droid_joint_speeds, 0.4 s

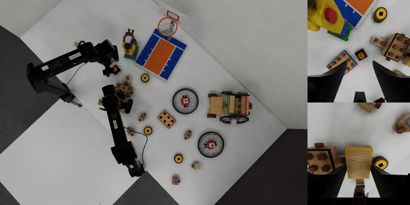R joints 63 114 93 -68 2 125, 175 41 43, -1 0 -100, -88 -48 0, 63. L joints -12 88 73 -60 5 24, 316 224 111, 20 -13 -97, -59 -81 -1, 69. Camera 244 -179 1233, 8 7 -99, 71 -70 0

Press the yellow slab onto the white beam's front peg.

[0.00, 0.00, -0.02, 0.02, 0.00, 0.00, 0.75, 0.00, 0.00, 0.00, 0.00, 0.00, 0.00, 0.22]
